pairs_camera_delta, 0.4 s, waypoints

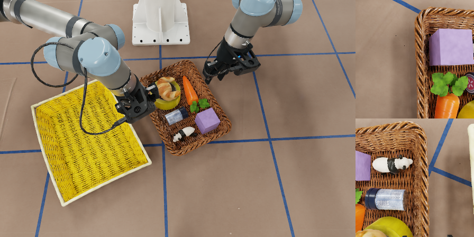R -107 -35 767, 19 32 93, -87 50 1, 54. L 130 -141 822, -24 50 83, -86 29 -42, 56. Camera 803, 3 -43 -90

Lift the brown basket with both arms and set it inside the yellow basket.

R: position x=+13 y=+20 z=+52 rotation rx=+0.5 ry=+0.0 rz=+0.0 grip=-8 | L: position x=-17 y=+32 z=+48 rotation rx=-0.5 ry=+0.0 rz=+0.0 grip=-9
